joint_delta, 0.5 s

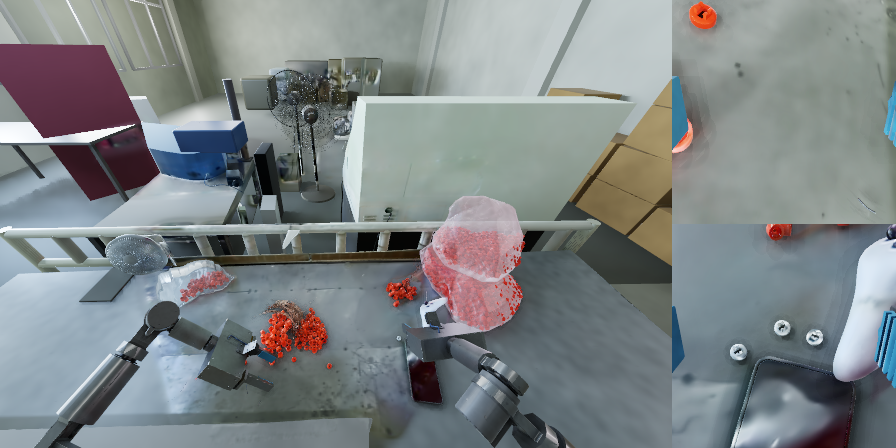R joints 106 -85 45 107 -11 -82 -142, 393 -237 108, 67 9 -74, 14 -99 0, 74. L joints -97 -79 107 -95 -60 88 51, 303 179 40, -11 -74 -66, -93 -16 33, 74. Torso joints 166. Base. Camera 55 -1 727, 80 0 -61, 1 -100 0

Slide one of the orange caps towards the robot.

L502499500505500496510500 B500500500
